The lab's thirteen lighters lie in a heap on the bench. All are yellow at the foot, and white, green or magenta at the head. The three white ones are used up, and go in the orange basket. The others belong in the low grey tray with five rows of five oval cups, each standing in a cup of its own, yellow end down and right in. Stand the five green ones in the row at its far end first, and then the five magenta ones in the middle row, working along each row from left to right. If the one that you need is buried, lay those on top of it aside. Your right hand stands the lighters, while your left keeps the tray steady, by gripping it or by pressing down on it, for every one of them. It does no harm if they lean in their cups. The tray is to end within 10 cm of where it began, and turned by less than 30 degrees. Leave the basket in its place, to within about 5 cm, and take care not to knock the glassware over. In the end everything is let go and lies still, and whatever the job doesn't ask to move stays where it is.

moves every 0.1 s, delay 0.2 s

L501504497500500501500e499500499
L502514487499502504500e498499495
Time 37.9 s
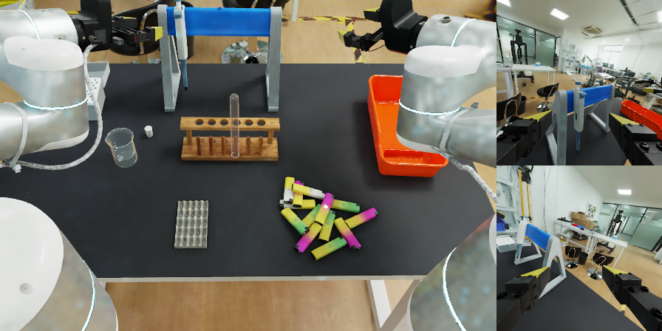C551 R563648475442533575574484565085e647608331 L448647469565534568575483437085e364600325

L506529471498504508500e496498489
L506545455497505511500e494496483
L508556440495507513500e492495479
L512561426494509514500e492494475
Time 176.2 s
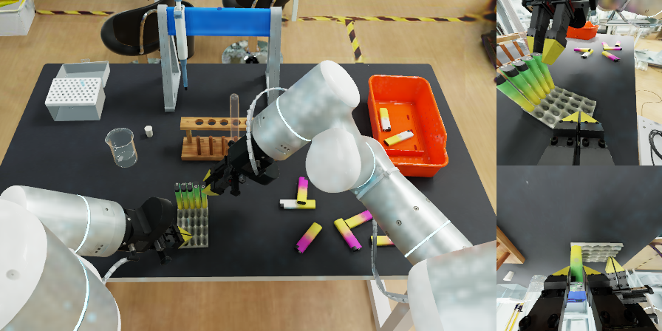C551 R481701396434575497505500400020e614677313 L472713373563571532544501410000e358608305

R500500500500500500506
hold
hold
hold
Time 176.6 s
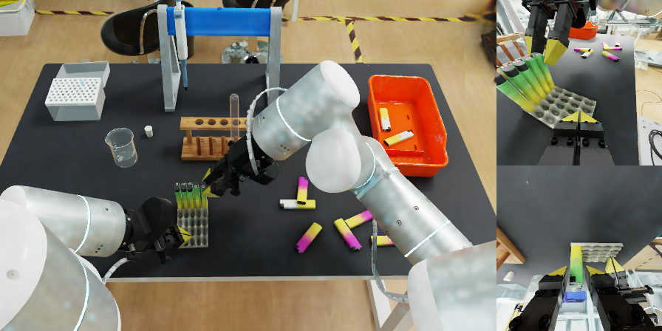C551 R481701396434575497505500400030e614677313 L472713373563571532544501410000e358608305

R504495500
R509489501
R510486502
R509485502
R507486501
R507486501
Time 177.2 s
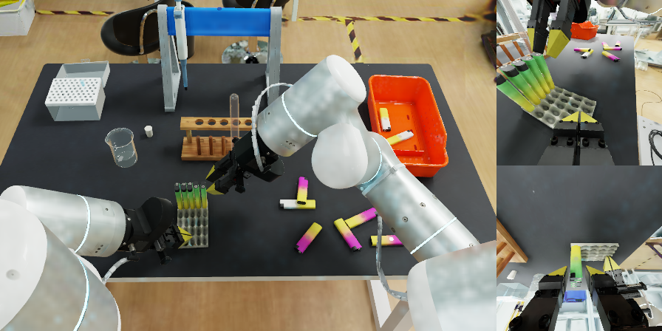C551 R483698396435575496505500400030e616675314 L472713373563571532544501410000e358608305

R509475501501500501512
R510464502501500501512
R506472503501500500508
R502486503
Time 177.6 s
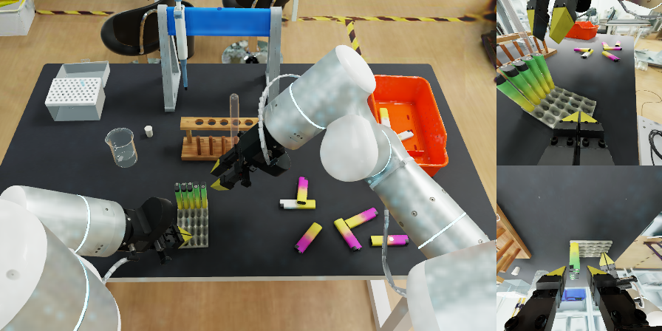C551 R486691396434575496505499400037e619673314 L472713373563571532544501410000e358608305

R500496501
hold
R500498500
hold
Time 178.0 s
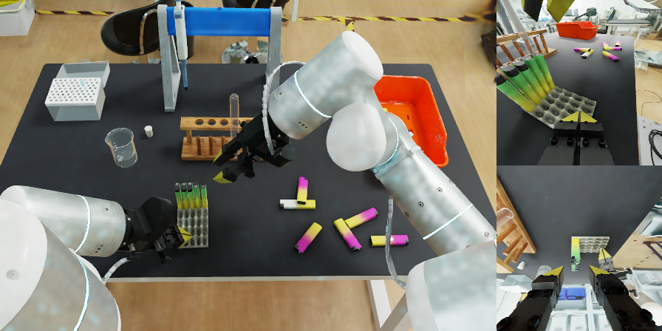C551 R487686396434575497505500400041e620671316 L472713373563571532544501410000e358608305

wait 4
R501500498501499498500e502497503
R502502493504496492500e509486515
R504505486507492483500e516469534
R507509477510487474500e519451552
R512514471514483468500e516435566
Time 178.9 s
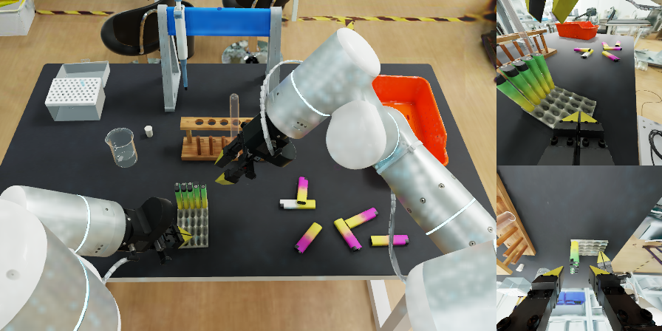C551 R489688395441581497508502400041e622666321 L472713373563571532544501410000e358608305

R520519468517480463500e507421573
R530524465518478459500e494413577
R539524466520477458500e477409576
R545522470521477459500e461411571
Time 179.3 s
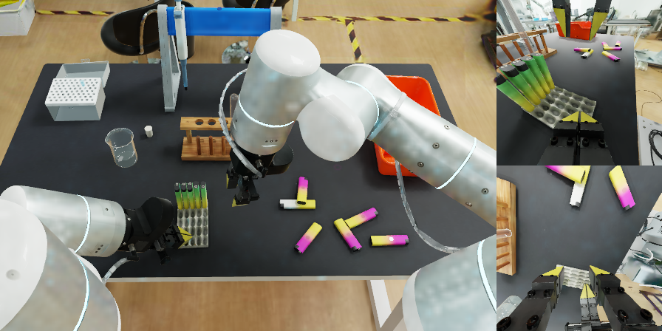C551 R499696385485599505530509405041e627641343 L472713373563571532544501410000e358608305

R548519473521477462500e447420563
R547514478520477466500e438433553
R543509481517477471500e435447542
R535505485513480476500e440462532
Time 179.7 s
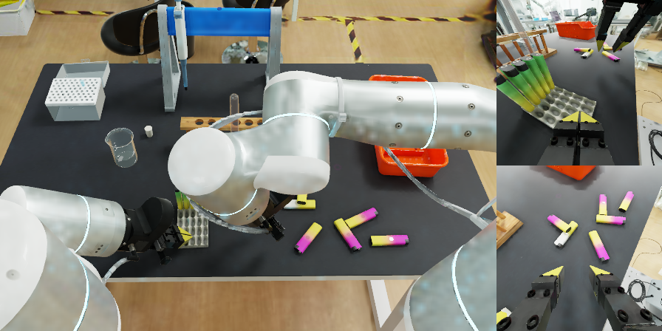C551 R520704376534587535559509420041e614610369 L472713373563571532544501410000e358608305

R525502488510485483500e450476522
R513501492506490491500e468487513
R504501496502495496500e486495505
hold
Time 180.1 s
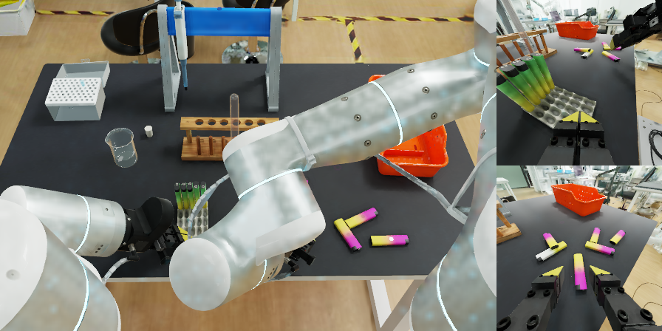C551 R533706371547567557576502435041e595595380 L472713373563571532544501410000e358608305

hold
hold
hold
hold
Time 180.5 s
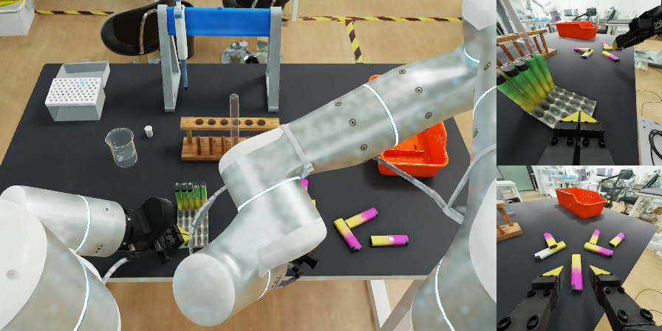C551 R534706371547565559578501438041e592594381 L472713373563571532544501410000e358608305

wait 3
R502505501500499500489
R503510503500499500489
R506513503500500499493
R507514504
R506513504
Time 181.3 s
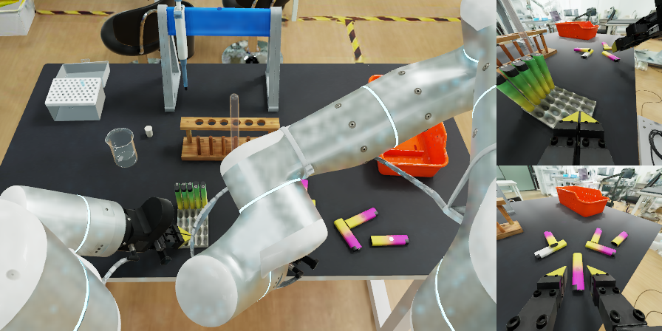C551 R534708371546566560579501438031e591594382 L472713373563571532544501410000e358608305

R506511503
R504509502
R504508502
R503506502
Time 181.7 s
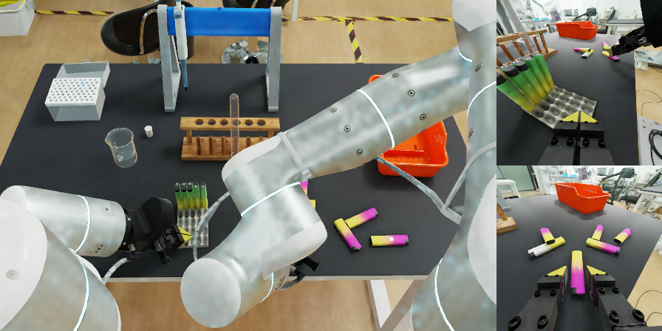C551 R535712373546565560579501438031e590594382 L472713373563571532544501410000e358608305

R503504501
R501502500500500500481
R501501500500500500481
R501500500500500500489
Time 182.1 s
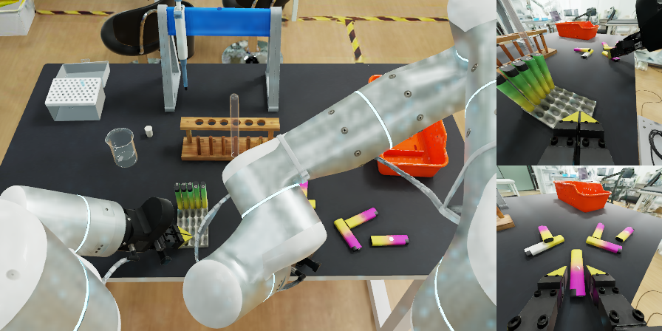C551 R536714373547565560579500438027e589594382 L472713373563571532544501410000e358608305

R501500500500500500492
R501500500500500500492
R501500500500500500492
R501496500
R501492500
R500483499
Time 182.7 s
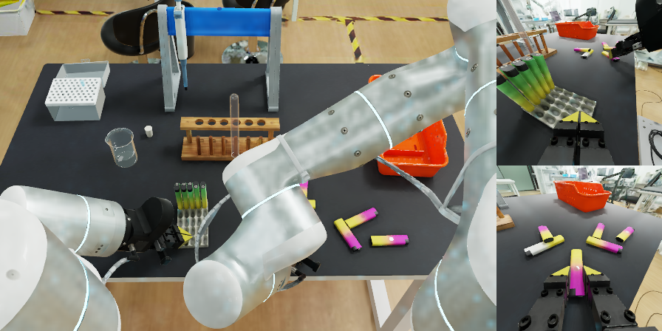C551 R536714374547565560579500438020e589594382 L472713373563571532544501410000e358608305

R499475499
R497463499
R497453498
R496448498
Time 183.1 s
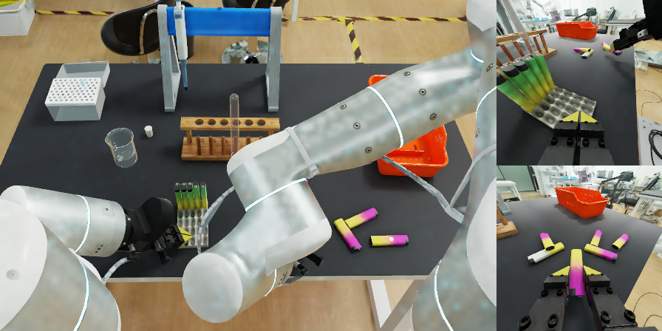C551 R537707374548564560579499438020e595594380 L472713373563571532544501410000e358608305

R495447499500500503490
R495447500500500503490
R495446501501501504490
R495466502502501504490
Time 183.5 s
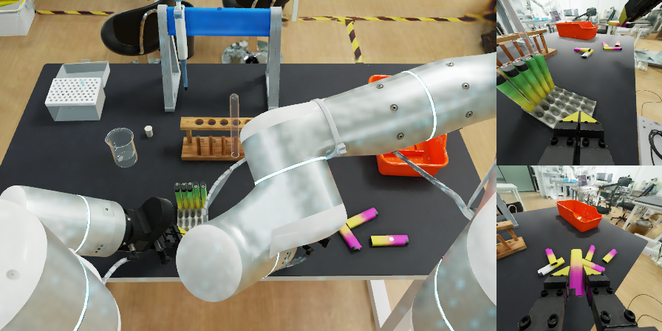C551 R538688373548565559579497438020e606594375 L472713373563571532544501410000e358608305

R495486502502500503490
R499497500
hold
hold
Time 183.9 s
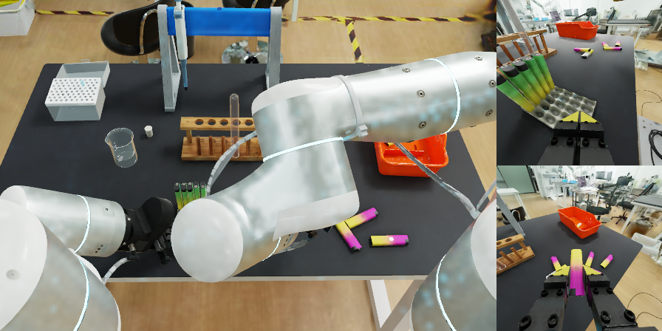C551 R536677373547565560578501438020e611595372 L472713373563571532544501410000e358608305

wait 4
R498502500498501501490e504502498
R491508501495503506490e511510493
R481516503492507513490e521521486
R475522504488511518490e529534479
R467527505484514523490e533546471
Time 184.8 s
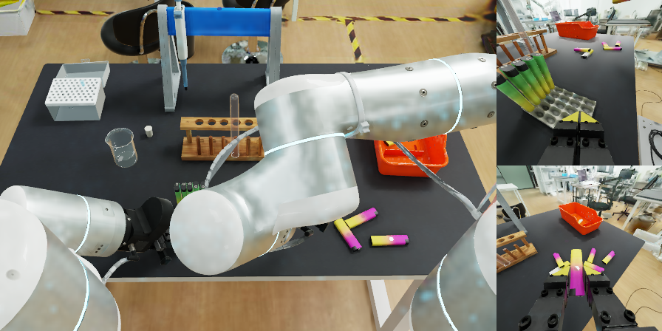C551 R532679373543571556578503437020e614598370 L472713373563571532544501410000e358608305

R458529507481516529490e534558464
R452530509479518532490e530569457
R448529511478519534490e522577452
R444527512478520536490e511582448
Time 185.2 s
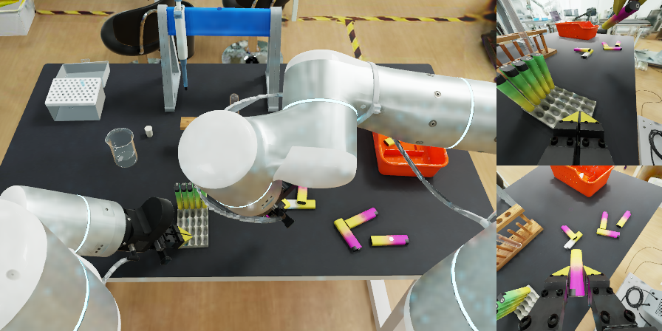C551 R514687375519592533563515424020e624616359 L472713373563571532544501410000e358608305

R445526512478520536490e501582444
R447525510478519534490e491579444
R451525508479518531490e482572446
R455524505482516527490e476562451
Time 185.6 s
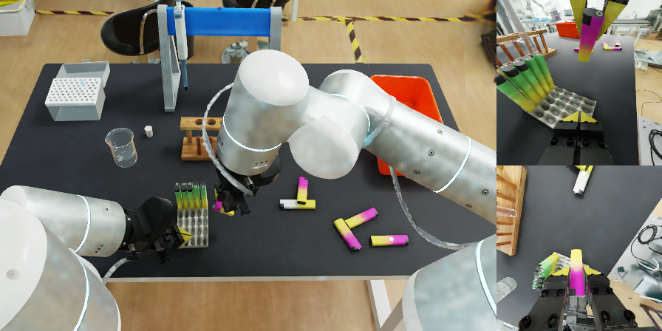C551 R488693380472596508533518407020e627646341 L472713373563571532544501410000e358608305

R463523502484514521490e476550458
R471519499487510516490e478536468
R482514498492506509490e486522479
R494510497496503503490e494509490
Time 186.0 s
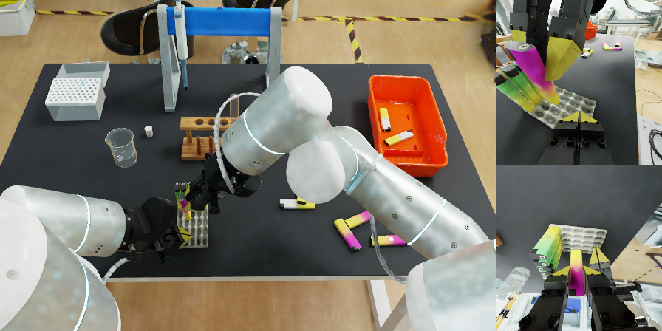C551 R470698383440580499509505401020e619668324 L472713373563571532544501410000e358608305

R498504498
hold
hold
hold
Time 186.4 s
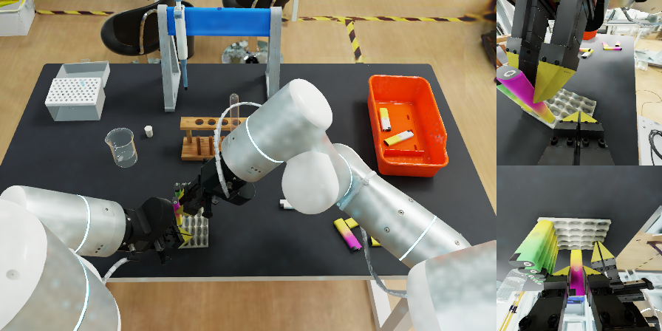C551 R467701383435576497505501400020e616673320 L472713373563571532544501410000e358608305

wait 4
R500501501
R500503503
R501504503
R501503502
R500502501
R500502500
R500502500
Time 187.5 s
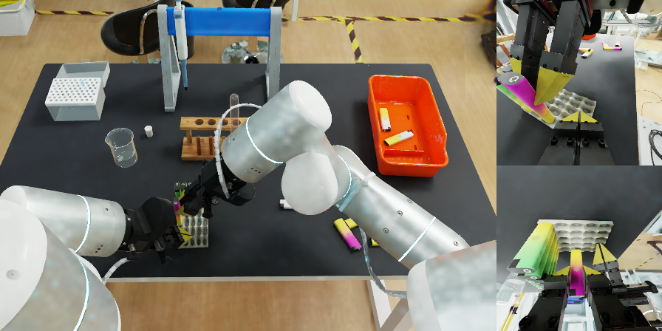C551 R468702384435576497505500400020e616673319 L472713373563571532544501410000e358608305

R500502500
R500502500
R500503500
R500503500
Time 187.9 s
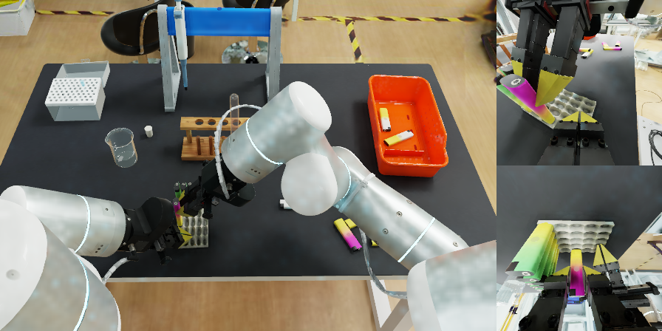C551 R468703384435576497505500400020e616674319 L472713373563571532544501410000e358608305

R500503500
R500503500
R500503500
R500503500
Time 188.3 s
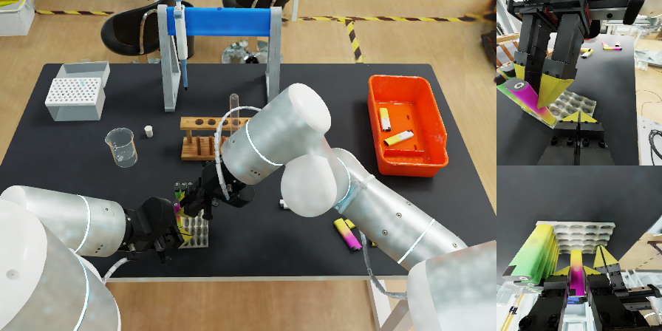C551 R468704384435576497505500400020e615674319 L472713373563571532544501410000e358608305

R500503500
R500502500
hold
hold
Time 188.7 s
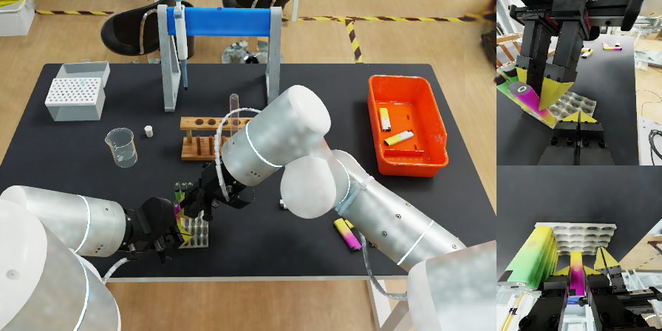C551 R468705383435576497505500400020e615674318 L472713373563571532544501410000e358608305

hold
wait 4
R500500500500504500514
R500500500500508500508
R500499498500505500500
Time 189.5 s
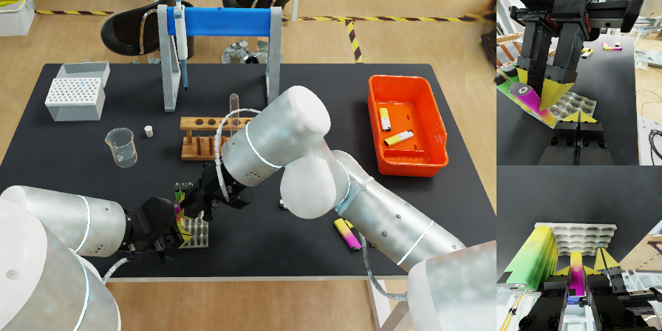C551 R468705384435576498504501400021e615674318 L472713373563571532544501410000e358608305

R499498496
R504493498
R509488499
R510485500
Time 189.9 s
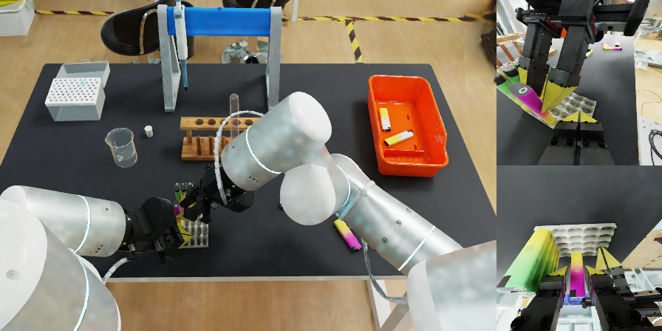C551 R468705384435576501498501400028e616675316 L472713373563571532544501410000e358608305

R509485501
R507486501
R507486501
R509475501500500500514
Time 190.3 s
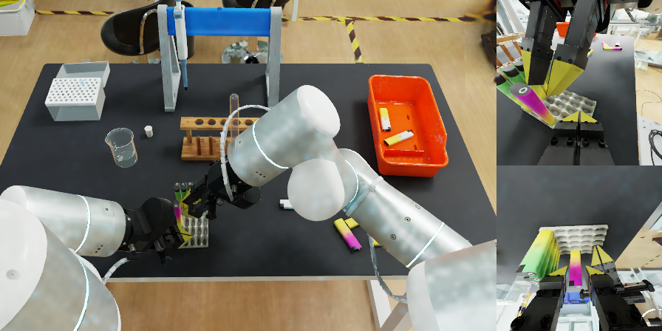C551 R471701383435576501498500400028e618672316 L472713373563571532544501410000e358608305

R510463500500500500514
R506470503502500501509
R501484503
R500497500
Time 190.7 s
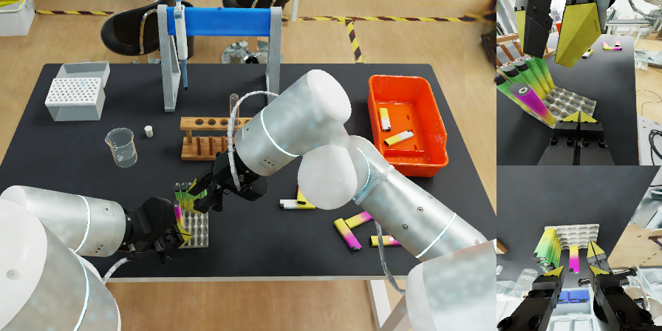C551 R474692383436576501498499400040e621670317 L472713373563571532544501410000e358608305

hold
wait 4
R501501498499501500500e502498500
R504504493495502500500e506495499
R509508484489503500500e512490497
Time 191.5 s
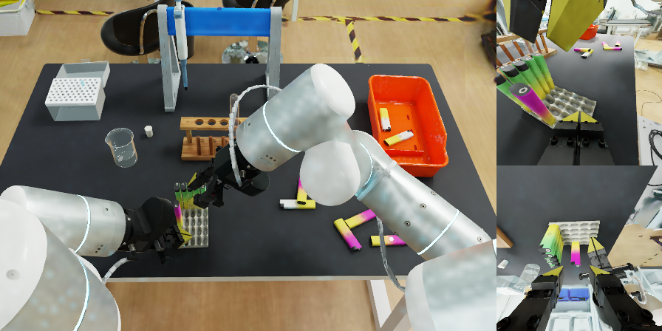C551 R474690383435576502498501400041e622668318 L472713373563571532544501410000e358608305

R514514477483506499500e518484495
R520518473479508498500e523478493
R525521469475510498500e527473491
R531522468470514497500e530467489
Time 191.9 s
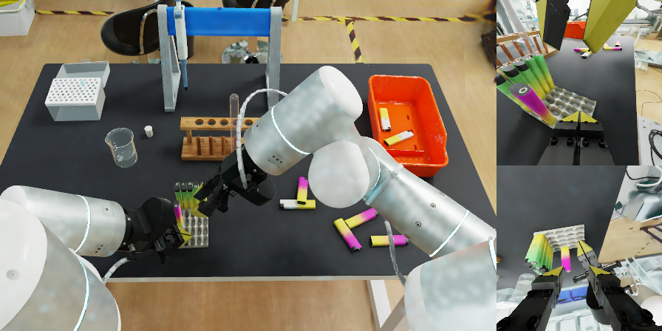C551 R478692377434575493491483402041e627663317 L472713373563571532544501410000e358608305

R538523467466517494500e532461488
R543522470464520492500e532456487
R548519475462523491500e531451486
R553519481461525490500e530446485
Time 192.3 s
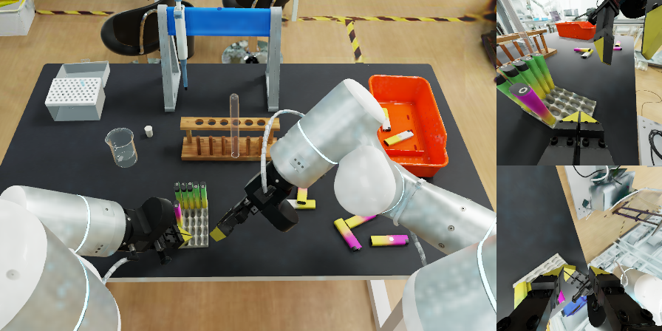C551 R490697365433570475470444423041e639650313 L472713373563571532544501410000e358608305

R558519488460528488500e527443485
R562517494459531486500e523440485
R566516500460533485500e519437484
R570516505462535485500e515436484
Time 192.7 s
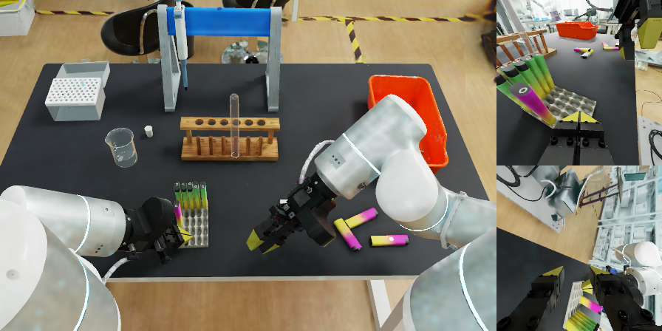C551 R510701359429561464441421482041e650628308 L472713373563571532544501410000e358608305

R573515509464536485500e510437484
R576514511466536485500e506439484
R578511512469535486500e502442486
R578509513472534487500e498446487
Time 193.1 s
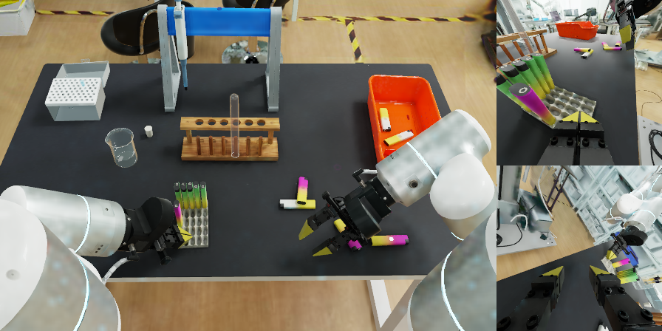C551 R537704364423556470438444555041e655604302 L472713373563571532544501410000e358608305

R576507512475532488500e496450488
R570504510479529490500e494457489
R563502507483525491500e493463490
R552501505487521493500e494470492
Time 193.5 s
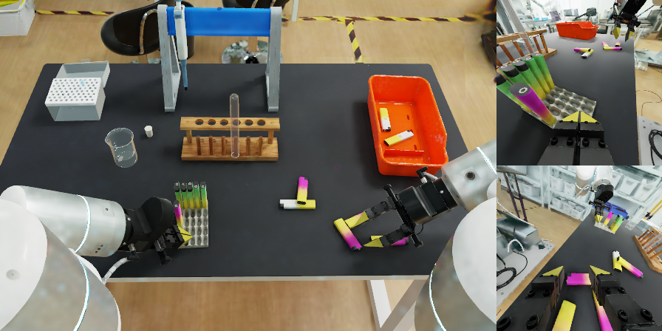C551 R566706371421560485468482593041e655583297 L472713373563571532544501410000e358608305

R539500503491515495500e495479494
R524501500494509497500e497488497
R511502499498504499500e499495499
R504502499
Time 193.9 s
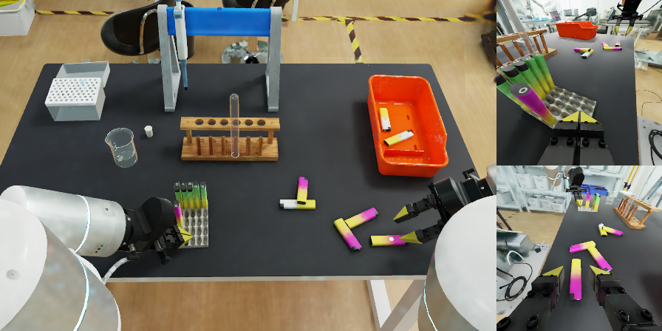C551 R584705373424565495493500600041e653572295 L472713373563571532544501410000e358608305

R501502498
R501501499
hold
hold
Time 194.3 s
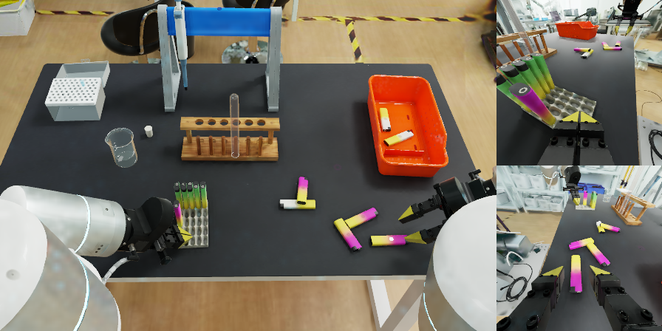C551 R586706373424565496496500600041e652571294 L472713373563571532544501410000e358608305

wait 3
R498505500500500500489
R497510500500500500489
R495513500500500500493
R495514500
R495513500
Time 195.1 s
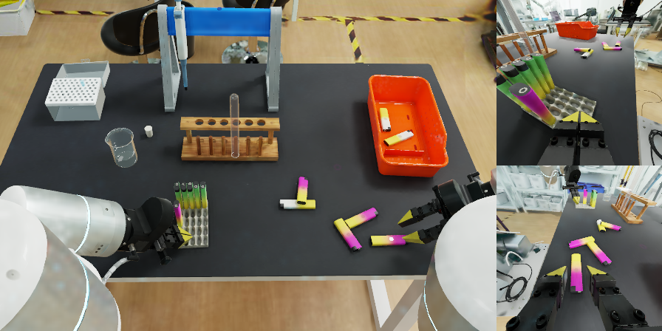C551 R585708373424565497496500600032e653573295 L472713373563571532544501410000e358608305

R495512500
R496510500
R497508500
R498506500
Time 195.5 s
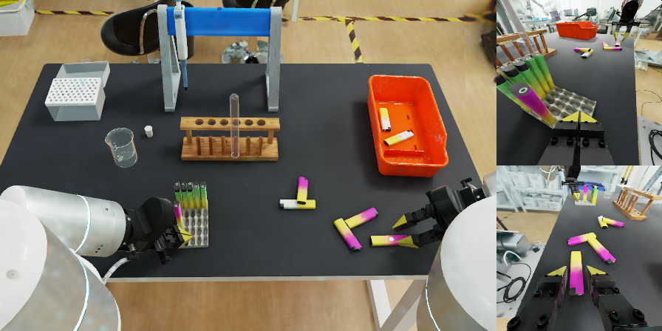C551 R583712373424565497496501600031e654576297 L472713373563571532544501410000e358608305

R498505500
R499503500500500500481
R499501500500500500481
R500501500500499500489
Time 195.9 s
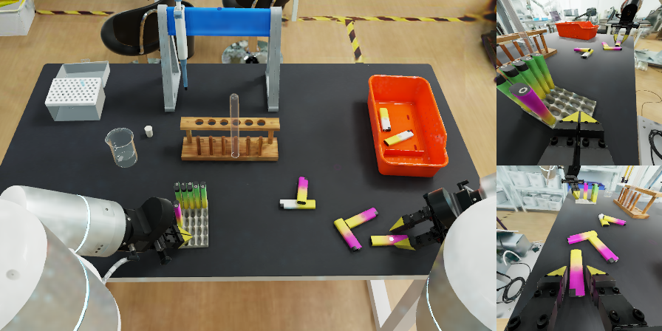C551 R583714373424565497496501600027e654578298 L472713373563571532544501410000e358608305

R500501500500499500492
R500501501500500499492
R500501500500500499492
R500496500
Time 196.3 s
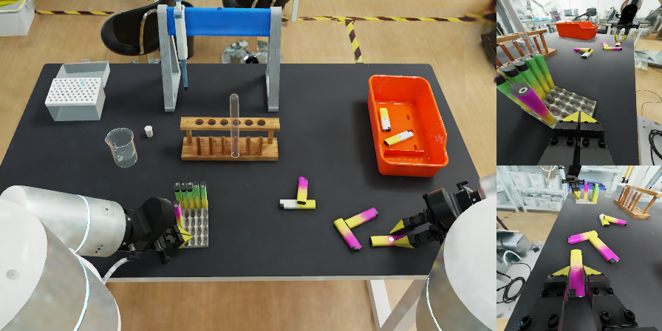C551 R583714373424565496496501600020e654578298 L472713373563571532544501410000e358608305

R500492500
R500483500
R498474501
R498468502
